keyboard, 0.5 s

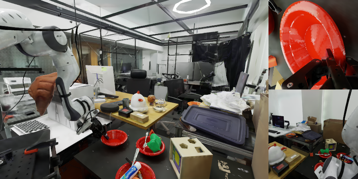R -196 501 747, 66 74 -12, -73 67 12, 13. Camera 533, 0 20 98, 100 1 0

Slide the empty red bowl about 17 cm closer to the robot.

> d1 f1 z27
